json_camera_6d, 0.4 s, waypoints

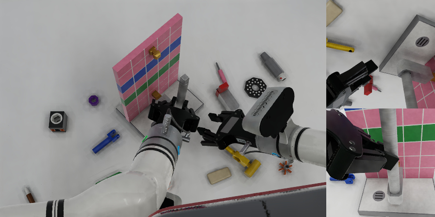R 97 34 807, -64 -12 76, 61 -68 40, 35. L 30 -6 733, 20 -41 89, -95 -29 8, 15. Camera 831, 0 -36 -93
{"right": {"position": [0.097, 0.034, 0.807], "rotation": [-0.473, -0.720, -0.508, 0.610, -0.683, 0.401], "gripper": 0.035}, "left": {"position": [0.030, -0.006, 0.733], "rotation": [-0.224, 0.867, 0.445, -0.953, -0.290, 0.084], "gripper": 0.015}}

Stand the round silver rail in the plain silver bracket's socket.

{"right": {"position": [0.097, 0.034, 0.808], "rotation": [-0.472, -0.721, -0.508, 0.610, -0.683, 0.402], "gripper": 0.035}, "left": {"position": [0.029, -0.006, 0.734], "rotation": [-0.225, 0.874, 0.430, -0.955, -0.286, 0.083], "gripper": 0.027}}
